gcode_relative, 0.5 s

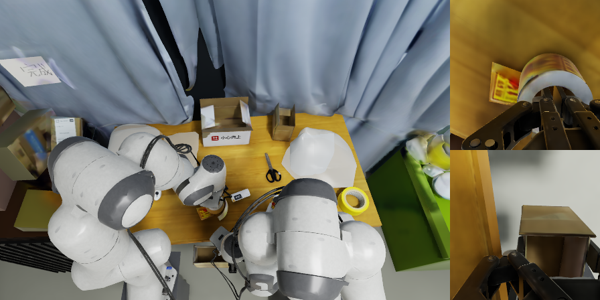R 74 7 -32, 9 2 -100, -100 -2 -9, 66. L 273 82 41, 1 4 -100, 58 -82 -3, 10. Camera -120 28 1127, 51 0 -86, 1 -100 0

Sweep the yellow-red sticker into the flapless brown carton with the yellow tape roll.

T1 G91 G1 X3.5 Y-29.3 Z1.5 A0.0 B0.0 C0.0 S66.2
T2 G91 G1 X0.1 Y0.2 Z10.2 A-0.2 B0.2 C0.0 S39.9
